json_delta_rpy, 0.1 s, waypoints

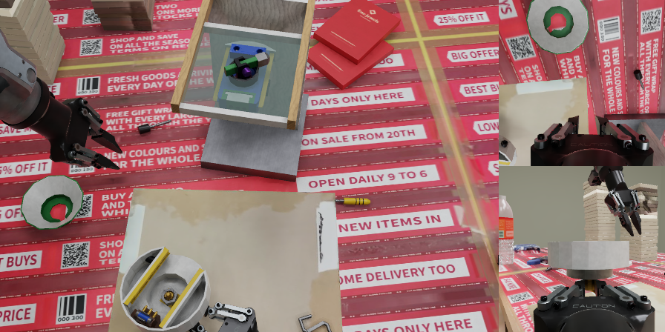R 369 106 65, 60 80 -4, 80 -60 0, 15. L 577 178 140, 7 -41 -91, 97 -18 16, 26. Camera 126 24 840, 51 -6 -86, -11 -99 0

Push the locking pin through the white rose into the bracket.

{"right": {"position": {"x": -0.2, "y": 0.0, "z": -0.6}, "rotation": {"roll": 0.0, "pitch": 0.1, "yaw": 0.0}, "grip": 0.00}, "left": {"position": {"x": 55.5, "y": 10.1, "z": -30.6}, "rotation": {"roll": -5.7, "pitch": 2.8, "yaw": 10.9}, "grip": 0.25}}
